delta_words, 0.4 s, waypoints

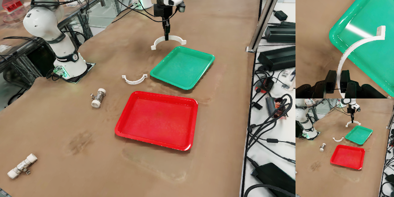R 50 508 925, 0 100 0, 9 0 -100, 7. Camera 642, -9 75 66, 99 12 0

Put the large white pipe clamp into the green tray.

R right 49 down 16 near 131 cw 16 close 7
